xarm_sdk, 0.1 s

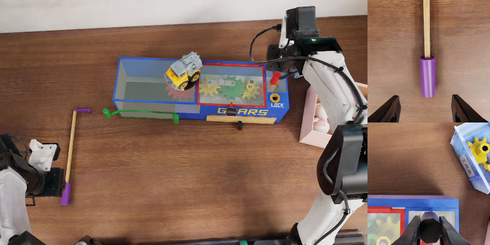R 490 -254 156, 49 -4 -87, -10 -99 -2, 18. L 191 365 89, 10 -1 -99, -3 -100 1, 45. Camera 28 23 885, 37 -1 -93, -5 -100 -1
right.set_servo_cartesian([490.1, -254.1, 156.1, -179.0, -29.1, -6.4])
right.set_gripper_position(156)
left.set_servo_cartesian([190.5, 364.9, 88.6, 179.7, -6.0, -1.6])
left.set_gripper_position(388)

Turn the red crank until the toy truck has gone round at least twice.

right.set_servo_cartesian([479.9, -271.1, 155.3, -179.8, -29.1, -7.4])
right.set_gripper_position(119)
left.set_servo_cartesian([190.6, 365.0, 88.6, 179.7, -6.0, -1.6])
left.set_gripper_position(393)
